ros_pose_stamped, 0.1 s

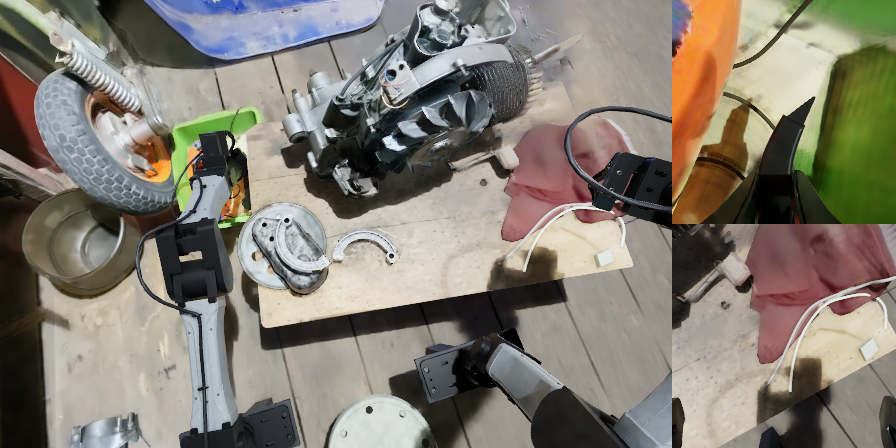R 193 -421 300, 36 -26 -89, -58 -82 0, 98. L 629 140 -172, 53 -13 -84, 27 -91 32, 17. Camera 144 1 750, 26 -7 -96, -28 -96 0
right_pose: {position: {x: 0.1930, y: -0.4211, z: 0.2997}, orientation: {x: 0.927, y: -0.295, z: 0.219, w: 0.071}}
right_gripper: {position: 0.0981}
left_pose: {position: {x: 0.6295, y: 0.1402, z: -0.1717}, orientation: {x: 0.942, y: 0.177, z: 0.259, w: 0.120}}
left_gripper: {position: 0.0171}

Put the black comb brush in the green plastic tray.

right_pose: {position: {x: 0.1932, y: -0.4212, z: 0.2997}, orientation: {x: 0.927, y: -0.294, z: 0.219, w: 0.071}}
right_gripper: {position: 0.0982}
left_pose: {position: {x: 0.6336, y: 0.1349, z: -0.1834}, orientation: {x: 0.938, y: 0.179, z: 0.270, w: 0.120}}
left_gripper: {position: 0.0000}
